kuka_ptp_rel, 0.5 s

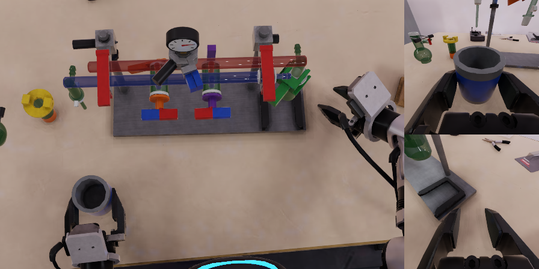R joints -44 -49 15 42 26 12 54, 389 -214 43, 62 58 -53, 69 -73 0, 39. L joints 25 21 -6 -34 -17 0 14, 241 189 68, 99 5 -13, 5 -100 1, 58. Camera 82 29 927, 28 -2 -96, -6 -100 0

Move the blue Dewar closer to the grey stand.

R: GRIP(40.0)
L: PTP_REL {A1 -13.15, A2 12.40, A3 -3.28, A4 7.82, A5 -7.02, A6 0.65, A7 -22.97}
L: GRIP(16.6)
